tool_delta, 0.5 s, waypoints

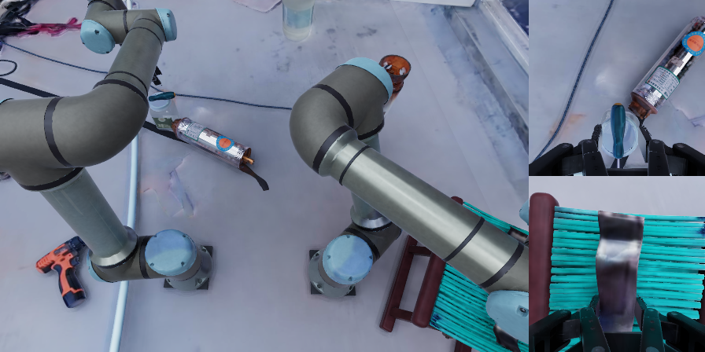R 503 648 61, 1 100 2, -89 0 45, 46. L -372 729 778, 17 98 3, 18 0 -98, 46. Camera 979, 0 88 47, 100 0 0

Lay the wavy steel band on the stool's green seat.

R500500506500500500466 L500500500
